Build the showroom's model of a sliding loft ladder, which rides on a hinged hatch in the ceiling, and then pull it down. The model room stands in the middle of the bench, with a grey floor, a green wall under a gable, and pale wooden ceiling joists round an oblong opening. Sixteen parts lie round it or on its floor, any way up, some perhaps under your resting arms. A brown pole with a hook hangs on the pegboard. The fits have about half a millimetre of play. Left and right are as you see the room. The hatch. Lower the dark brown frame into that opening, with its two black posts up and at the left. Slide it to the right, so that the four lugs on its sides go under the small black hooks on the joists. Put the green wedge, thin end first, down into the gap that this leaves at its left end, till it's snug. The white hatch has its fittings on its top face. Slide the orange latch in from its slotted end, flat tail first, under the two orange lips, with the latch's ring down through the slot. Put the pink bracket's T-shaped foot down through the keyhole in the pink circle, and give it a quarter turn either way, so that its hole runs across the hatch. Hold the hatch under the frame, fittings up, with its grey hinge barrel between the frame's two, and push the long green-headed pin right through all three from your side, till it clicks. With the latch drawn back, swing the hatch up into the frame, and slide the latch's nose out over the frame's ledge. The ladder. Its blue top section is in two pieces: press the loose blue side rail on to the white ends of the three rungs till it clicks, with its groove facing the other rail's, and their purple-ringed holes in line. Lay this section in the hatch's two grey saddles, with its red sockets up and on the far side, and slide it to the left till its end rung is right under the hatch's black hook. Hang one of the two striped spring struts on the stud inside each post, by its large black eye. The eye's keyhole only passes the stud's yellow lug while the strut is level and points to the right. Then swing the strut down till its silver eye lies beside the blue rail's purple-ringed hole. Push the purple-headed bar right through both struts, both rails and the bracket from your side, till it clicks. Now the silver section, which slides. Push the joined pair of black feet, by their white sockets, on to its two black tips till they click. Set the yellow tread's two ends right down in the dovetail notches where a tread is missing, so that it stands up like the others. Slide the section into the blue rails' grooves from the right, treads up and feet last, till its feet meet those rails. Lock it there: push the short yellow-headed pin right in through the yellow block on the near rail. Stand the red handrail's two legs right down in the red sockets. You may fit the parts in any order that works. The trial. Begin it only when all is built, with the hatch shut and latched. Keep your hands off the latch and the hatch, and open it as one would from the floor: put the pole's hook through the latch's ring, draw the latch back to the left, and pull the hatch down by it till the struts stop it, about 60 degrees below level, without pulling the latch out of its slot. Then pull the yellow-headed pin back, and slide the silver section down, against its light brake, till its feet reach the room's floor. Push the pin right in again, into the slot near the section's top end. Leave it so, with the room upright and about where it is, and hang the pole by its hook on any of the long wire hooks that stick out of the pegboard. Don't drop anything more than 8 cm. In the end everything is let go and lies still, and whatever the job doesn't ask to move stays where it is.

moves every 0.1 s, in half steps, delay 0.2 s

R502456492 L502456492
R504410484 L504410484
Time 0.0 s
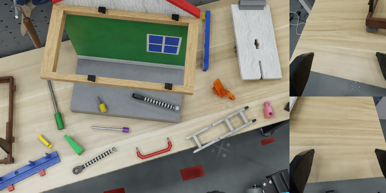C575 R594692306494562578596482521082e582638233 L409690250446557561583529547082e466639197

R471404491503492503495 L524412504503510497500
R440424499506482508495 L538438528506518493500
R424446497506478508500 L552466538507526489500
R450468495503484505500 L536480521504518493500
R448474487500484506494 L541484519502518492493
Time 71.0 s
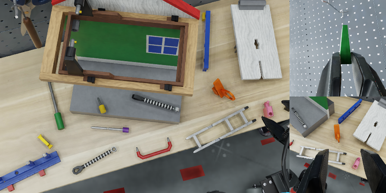C575 R554666287452560564580501560043e596620220 L451585290538477590473590534014e442613209

L537548526479502540490
L531550522481500541490
L528550521484500539490
L521548522485498542490
L517548521487498542490
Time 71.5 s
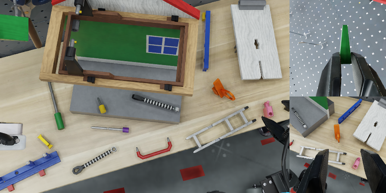C575 R554666287452560564580501560043e596620220 L462599295546507589447582521014e440608212

L513550520487496542490
L510548519489496543490
L503544519491496545490
L499542518493494546490
L492524515496494530490
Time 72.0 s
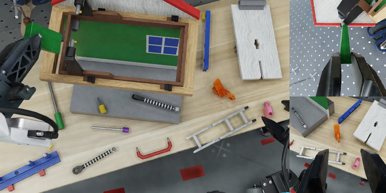C575 R554666287452560564580501560043e596620220 L468612298542532585423562515014e440605215

L490520514499494529490
L490516516500494531490
L492510515501494527490
L489510512502494525490
L488506514502494525490
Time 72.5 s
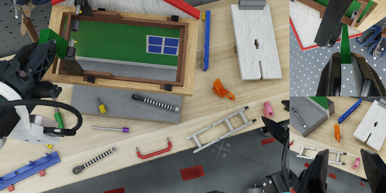C575 R554666287452560564580501560043e596620220 L469619299533544584410542513014e440605219

L488502514504496526490
L488498514503496519490
L486500513505494522490
L488496515508494527490
L488498515507494531490
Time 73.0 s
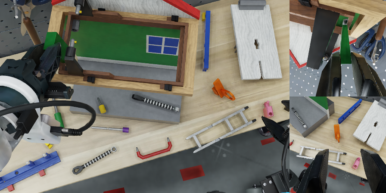C575 R554666287452560564580501560043e596620220 L469624301523551583404524513014e440605222

L486494513505494520490
L485494509504494509490
L486494507
L486494507
L486494505
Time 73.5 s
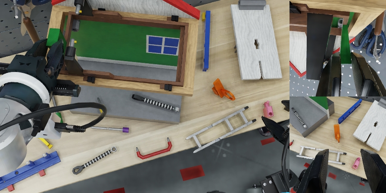C575 R554666287452560564580501560043e596620220 L470624302517551584401510513014e441606225

L486494505
L488494505
L489494503
L493494502
L498494501
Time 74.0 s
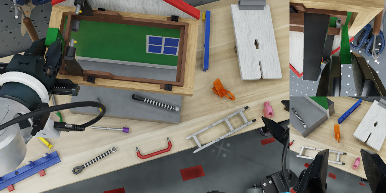C575 R554666287452560564580501560043e596620220 L468624302515551584401510512014e441606225

L500490502
L500490502
L500492502
L500496502
hold
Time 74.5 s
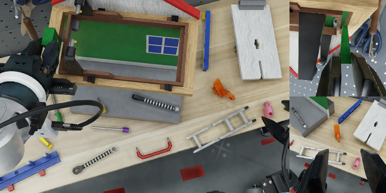C575 R554666287452560564580501560043e596620220 L468624302514551585401510511014e441606224

hold
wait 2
L501504502504504499490
L503510503508508500490
L501508504508506502490
L501500502506504501490
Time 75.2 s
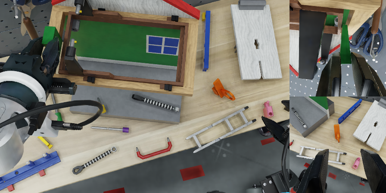C575 R554666287452560564580501560043e596620220 L468625303516550585401511513014e441606224

L504498501
L506500500
L504502499
L504502499
hold
